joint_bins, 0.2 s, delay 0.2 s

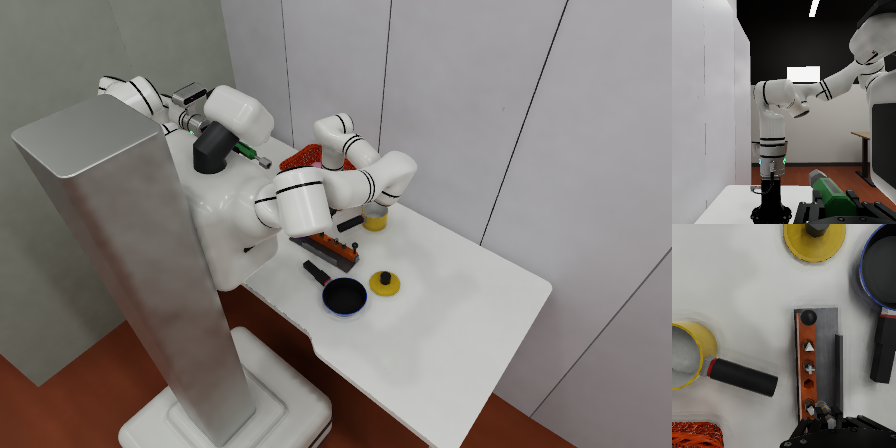R joints 67 99 -128 -84 -114 -92 340, 298 -43 121, -1 9 -100, -100 -2 1, 11. L joints -13 -67 -47 -52 9 -104 131, 217 195 323, 1 -100 0, -100 -1 0, 28. Camera -392 -618 1027, 55 43 -72, 62 -79 0

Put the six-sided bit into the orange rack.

130 134 127 137 123 127 126 0 128 128 128 128 128 128 128 2
